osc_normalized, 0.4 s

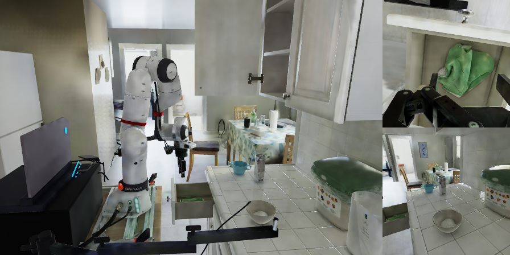R 239 284 23, -1 -14 -99, -9 99 -14, 75. Camera 130 -1042 646, 12 96 -24, 99 -12 0

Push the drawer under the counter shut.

[0.001, 0.006, 0.001, 0.000, 0.000, 0.000, -0.78]
